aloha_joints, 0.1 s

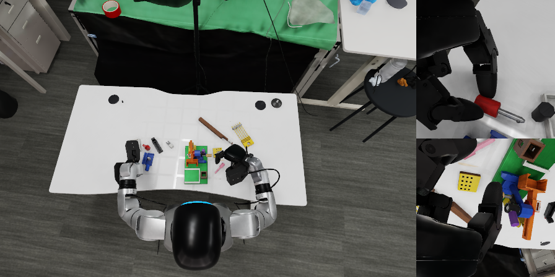R joints -9 -36 9 4 -22 -32 33, 243 -96 106, -22 40 -89, 61 77 19, 42, tips 2 60 135, 0 111 130, -42 45 65. L joints -17 39 -2 14 -59 79 72, 264 309 48, 22 -26 -94, -17 -96 22, 13, tips 16 -75 124, 14 -94 129, -36 -43 61. Camera -3 -33 1091, 36 0 -93, -2 -100 0
[-0.291, 0.676, -0.035, 0.245, -1.022, 1.384, 1.252, 0.14, 0.016, -0.075, 0.124, 0.014, -0.094, 0.129, -0.036, -0.043, 0.061, -0.158, -0.633, 0.153, 0.076, -0.376, -0.561, 0.575, 0.42, 0.002, 0.060, 0.135, 0.000, 0.111, 0.130, -0.042, 0.045, 0.065]

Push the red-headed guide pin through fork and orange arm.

[-0.290, 0.677, -0.034, 0.243, -1.025, 1.386, 1.253, 0.00, 0.016, -0.075, 0.124, 0.014, -0.094, 0.129, -0.036, -0.043, 0.060, -0.163, -0.629, 0.155, 0.065, -0.382, -0.547, 0.578, 0.46, 0.003, 0.060, 0.135, 0.000, 0.110, 0.130, -0.042, 0.045, 0.065]
